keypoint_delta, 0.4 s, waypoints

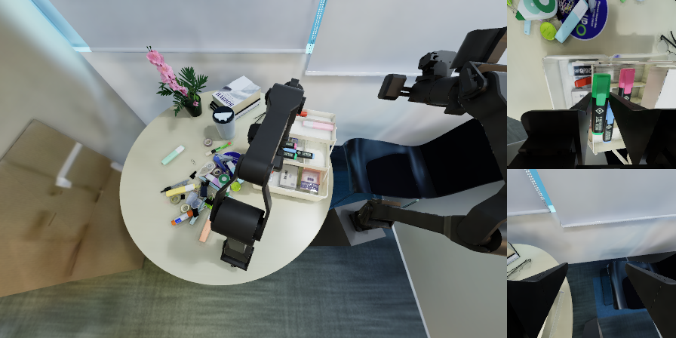R 454 366 433, 10 64 76, 99 2 -15, 86. L 75 496 296, 2 99 10, 22 -10 97, 21. Camera 652, 1 91 42, 100 -1 0

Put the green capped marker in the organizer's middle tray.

L500521502498501490503498509
